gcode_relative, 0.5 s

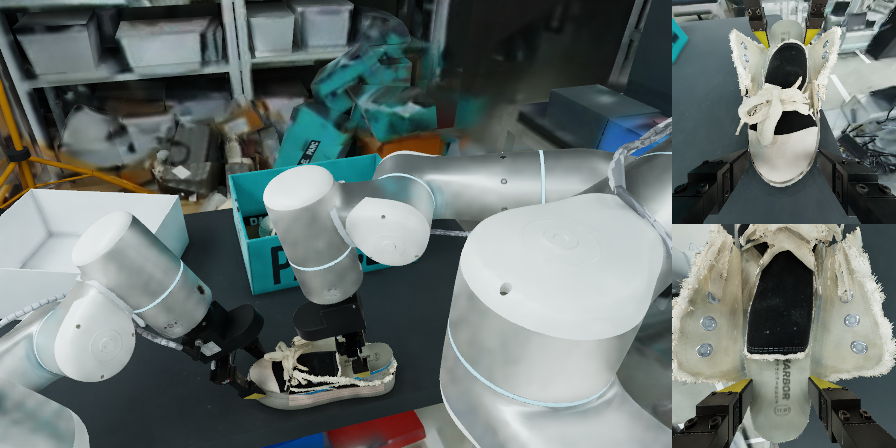R 522 -172 67, -6 -26 -96, 99 -16 -1, 56. L 553 13 37, -7 -50 -87, -99 14 0, 77. Camera 1 4 761, 79 -19 -59, -23 -97 0

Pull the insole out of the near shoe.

T1 G91 G1 X-6.4 Y-50.7 Z53.4 A-13.4 B1.7 C0.0 S15.5
T2 G91 G1 X0.0 Y0.0 Z0.0 A0.0 B0.0 C0.0 S37.4
